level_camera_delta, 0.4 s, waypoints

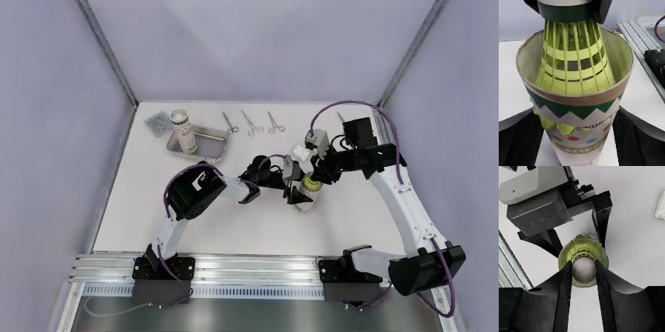R 196 726 411, -61 72 32, 48 2 88, 23. L 202 833 408, 99 -1 -17, -17 1 -99, 64. Camera 963, -1 86 52, 100 1 0

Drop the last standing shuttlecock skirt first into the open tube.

R503481495497500499532 L498503501498500502486
